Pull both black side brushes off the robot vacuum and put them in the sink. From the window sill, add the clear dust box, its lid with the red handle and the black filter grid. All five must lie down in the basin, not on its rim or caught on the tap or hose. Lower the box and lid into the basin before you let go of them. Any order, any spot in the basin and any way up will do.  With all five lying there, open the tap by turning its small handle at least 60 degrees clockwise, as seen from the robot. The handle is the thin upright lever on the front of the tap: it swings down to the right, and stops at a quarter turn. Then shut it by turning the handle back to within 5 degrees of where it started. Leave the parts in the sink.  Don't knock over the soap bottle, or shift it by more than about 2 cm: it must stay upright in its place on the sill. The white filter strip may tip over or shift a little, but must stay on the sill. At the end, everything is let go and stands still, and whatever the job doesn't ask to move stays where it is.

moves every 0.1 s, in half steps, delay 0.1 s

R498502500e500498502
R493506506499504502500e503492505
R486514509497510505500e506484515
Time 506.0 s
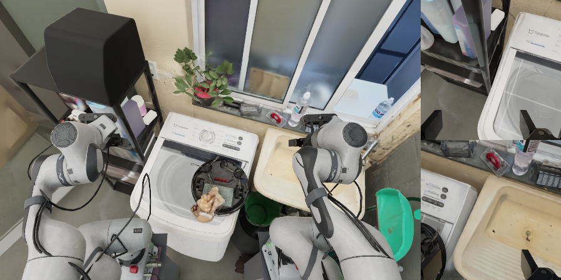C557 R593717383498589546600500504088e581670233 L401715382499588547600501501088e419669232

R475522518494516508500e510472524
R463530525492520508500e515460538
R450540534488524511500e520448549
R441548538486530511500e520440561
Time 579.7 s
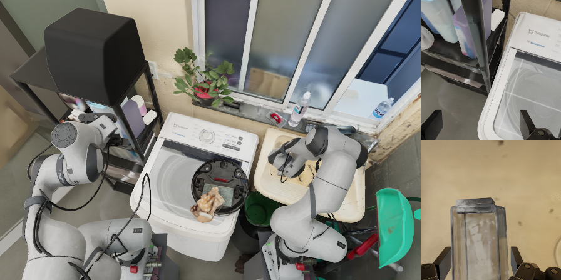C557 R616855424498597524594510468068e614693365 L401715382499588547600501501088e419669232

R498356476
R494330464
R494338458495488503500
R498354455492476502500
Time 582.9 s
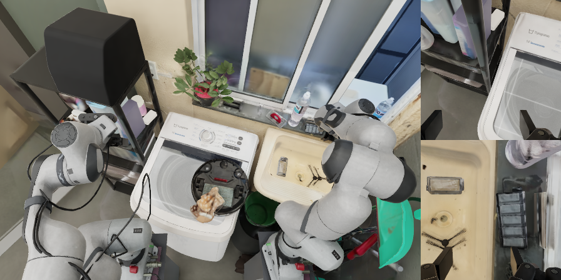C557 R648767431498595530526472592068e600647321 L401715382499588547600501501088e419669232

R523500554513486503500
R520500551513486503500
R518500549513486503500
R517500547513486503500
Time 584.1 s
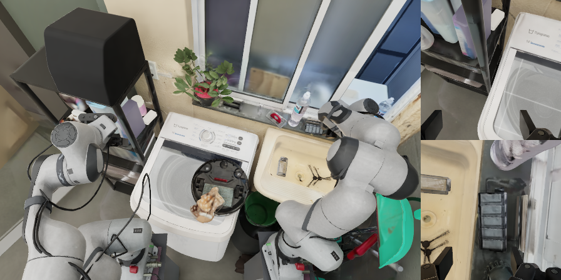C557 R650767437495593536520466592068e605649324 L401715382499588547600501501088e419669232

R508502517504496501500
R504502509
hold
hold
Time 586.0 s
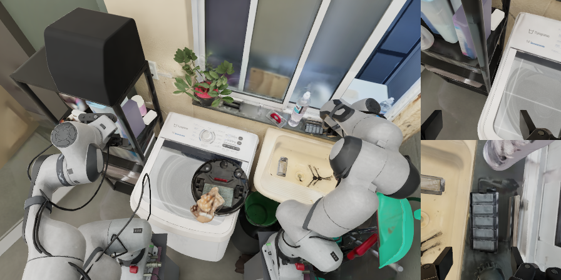C557 R652767440494592538518464591068e607651325 L401715382499588547600501501088e419669232

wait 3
R486522511
R471546523
R459562534
R465560533
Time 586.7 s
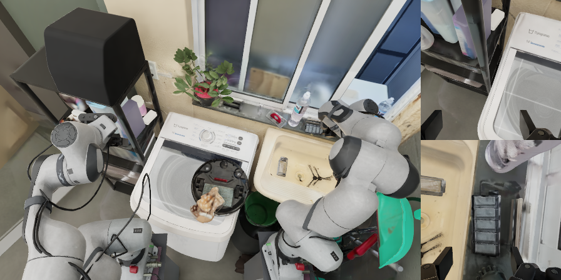C557 R649769441494592538518464591068e607651325 L401715382499588547600501501088e419669232

R479562534
R493558530
R500554529498500500500
R503548530
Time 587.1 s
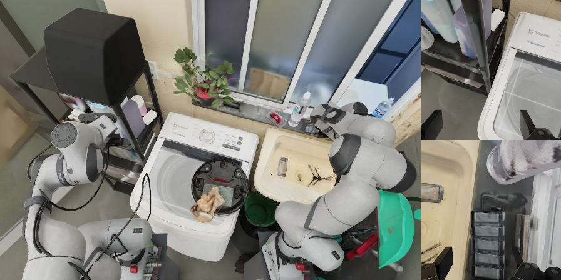C557 R644777443493592538518464592068e609653329 L401715382499588547600501501088e419669232

R503540532
R504530534
R504526534
R505526532
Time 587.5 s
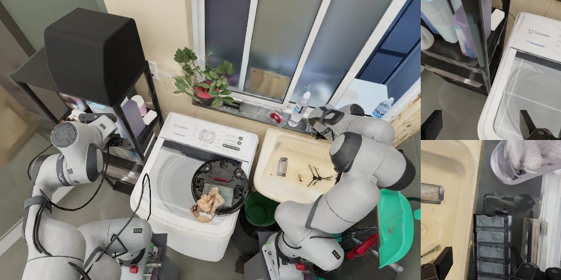C557 R644781444493593537518465592068e612655332 L401715382499588547600501501088e419669232

R505524530
R507526529
R505528532
R507524529
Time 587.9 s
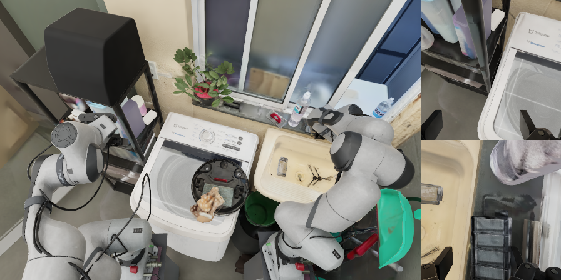C557 R644783445493593537518465592068e612657333 L401715382499588547600501501088e419669232

R506520527
R506516525
R506514525
R505512523
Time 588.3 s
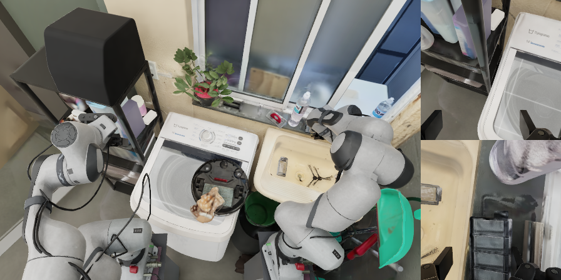C557 R644785446493593537518465592068e613658334 L401715382499588547600501501088e419669232

R505512521
R504510516
R504506507
hold
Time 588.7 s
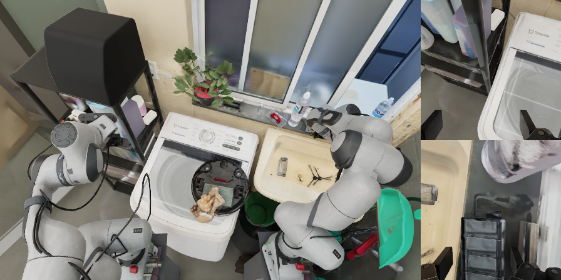C557 R644786448493593537518465592068e615659336 L401715382499588547600501501088e419669232

hold
R500496498
R497496497
R497496497
R497496497
R497496497
R499496496
R499496496
R499496496
R499496496
R499496496
R497498495
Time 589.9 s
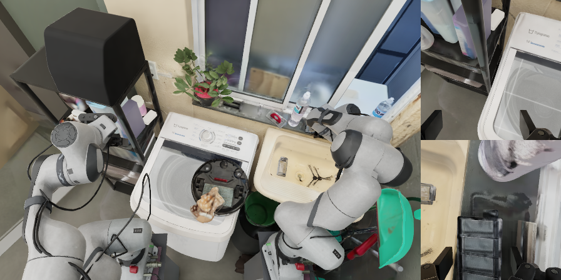C557 R645786449493592537518464592068e615660336 L401715382499588547600501501088e419669232

R497500495
R497502495
R497502495
R497502495
R497500497
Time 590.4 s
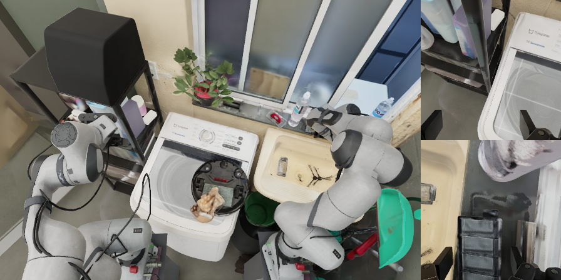C557 R645786449493593537518464592068e615660336 L401715382499588547600501501088e419669232

R499500496500500500460
R500500498500500500460
R499494496500500500460
R501488496502500500460
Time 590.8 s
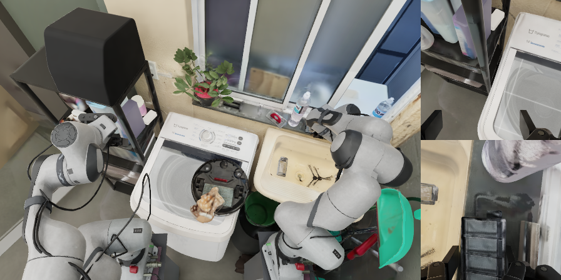C557 R644786448493593537518465592051e615659336 L401715382499588547600501501088e419669232

R501480498502500501460
R500474490502500501460
R498462482500500502460
R496454474
